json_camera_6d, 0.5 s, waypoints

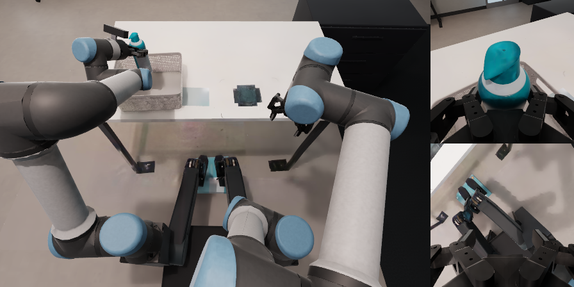R 228 -58 745, -4 50 86, 74 59 -31, 85. L -334 -409 988, 34 -36 87, 91 38 -19, 61. Camera 923, 1 -49 -87
{"right": {"position": [0.228, -0.058, 0.745], "rotation": [0.669, -0.630, 0.394, 0.743, 0.593, -0.312], "gripper": 0.085}, "left": {"position": [-0.334, -0.409, 0.988], "rotation": [0.258, -0.852, -0.455, 0.905, 0.378, -0.195], "gripper": 0.061}}

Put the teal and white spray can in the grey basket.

{"right": {"position": [0.228, -0.058, 0.745], "rotation": [0.669, -0.630, 0.394, 0.742, 0.593, -0.312], "gripper": 0.085}, "left": {"position": [-0.334, -0.350, 1.090], "rotation": [0.258, -0.853, -0.453, 0.905, 0.378, -0.196], "gripper": 0.021}}
